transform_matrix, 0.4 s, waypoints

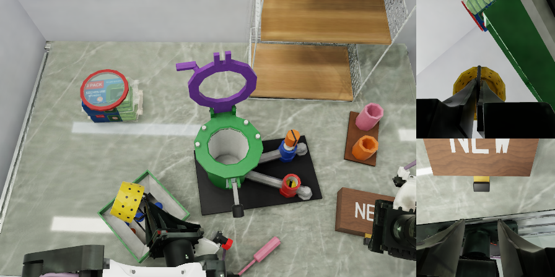R 132 -344 108, 24 -4 -97, -16 -99 0, 44. L 177 141 150, 90 33 -30, -42 42 -81, 5. Camera 6 -4 869, 43 5 -90, 5 -100 -3
right matrix: 0.958 -0.159 0.237 0.132 -0.154 -0.987 -0.039 -0.344 0.240 0.000 -0.971 0.108; gripper: 0.044
left matrix: 0.139 -0.423 0.895 0.177 -0.848 0.416 0.329 0.141 -0.511 -0.805 -0.301 0.150; gripper: 0.005

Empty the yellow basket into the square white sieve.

right matrix: 0.958 -0.159 0.238 0.131 -0.154 -0.987 -0.040 -0.344 0.241 0.001 -0.971 0.108
left matrix: 0.117 -0.466 0.877 0.177 -0.927 0.267 0.265 0.146 -0.357 -0.844 -0.400 0.162; gripper: 0.000
